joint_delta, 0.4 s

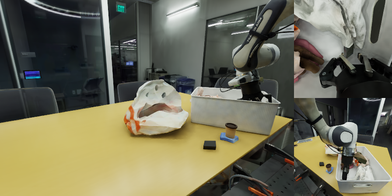R joints -8 7 -18 -145 -17 136 -129, 334 -210 77, -32 -9 -94, -84 -43 33, 56. Camera 2 560 341, 86 -45 -25, -46 -89 -1

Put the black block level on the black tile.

R494500500490510512480499
